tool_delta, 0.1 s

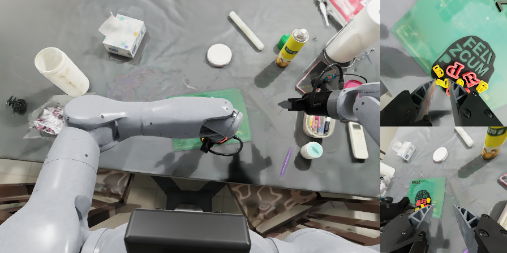R 302 664 271, -47 82 34, 88 41 24, 37. L 82 799 186, -1 100 -1, 50 1 87, 24. Camera 825, 0 96 28, 100 0 0

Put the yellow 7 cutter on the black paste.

R500500500500500500499 L499501506500500500493
